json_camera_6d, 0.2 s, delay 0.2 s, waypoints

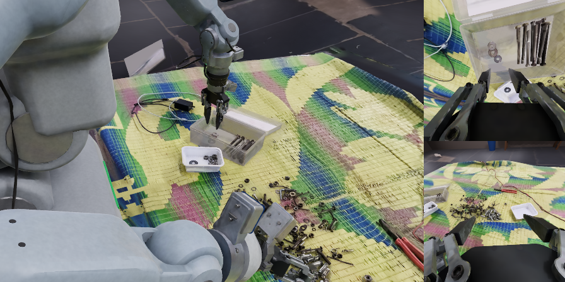R 144 190 717, 61 16 77, 65 46 -61, 101. L 2 -55 1297, -8 81 59, 74 45 -51, 39. Camera 809, 0 -81 -59
{"right": {"position": [0.144, 0.190, 0.717], "rotation": [0.452, -0.874, -0.177, 0.648, 0.458, -0.609], "gripper": 0.101}, "left": {"position": [0.002, -0.055, 1.297], "rotation": [0.669, -0.390, 0.633, 0.739, 0.446, -0.506], "gripper": 0.039}}

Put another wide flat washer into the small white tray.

{"right": {"position": [0.144, 0.190, 0.717], "rotation": [0.452, -0.874, -0.177, 0.648, 0.458, -0.609], "gripper": 0.101}, "left": {"position": [0.001, -0.042, 1.306], "rotation": [0.643, -0.401, 0.653, 0.762, 0.422, -0.492], "gripper": 0.040}}
